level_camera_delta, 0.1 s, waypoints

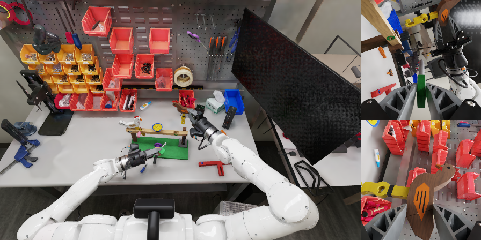R 73 725 630, -58 9 81, -12 -99 3, 33. L -77 848 469, 93 -9 36, 4 -94 -33, 10. Camera 1046, 3 78 62, 100 -3 0

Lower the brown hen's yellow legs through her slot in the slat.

R475505479501493496467 L500500500499500499490
